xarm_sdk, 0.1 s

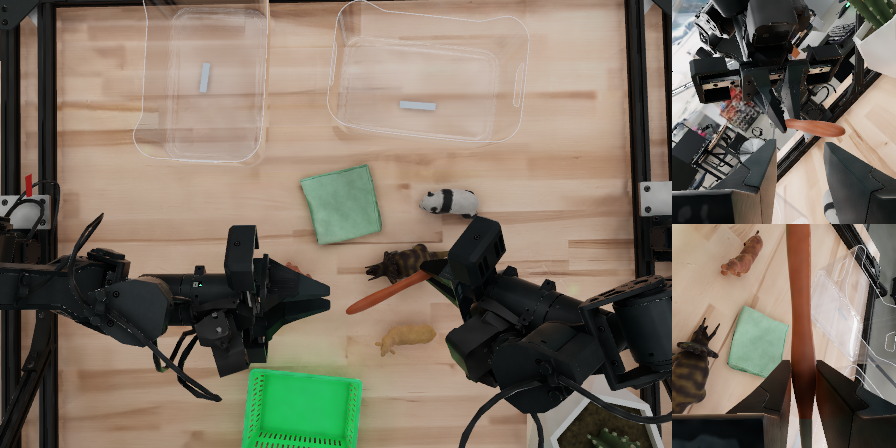R -32 -98 208, 31 71 -63, 67 31 68, 12. L -56 30 227, -1 -100 -3, -64 3 -77, 25. Camera 0 2 870, 4 1 -100, -2 -100 -1
right.set_servo_cartesian([-31.6, -98.2, 207.6, 132.7, -22.1, 137.0])
right.set_gripper_position(123)
left.set_servo_cartesian([-56.1, 29.8, 226.8, -92.1, -39.9, -179.4])
left.set_gripper_position(260)

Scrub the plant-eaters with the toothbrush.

right.set_servo_cartesian([-32.9, -105.8, 206.8, 141.7, -19.9, 129.3])
right.set_gripper_position(0)
left.set_servo_cartesian([-59.1, 23.7, 226.2, -96.2, -46.5, -169.5])
left.set_gripper_position(267)
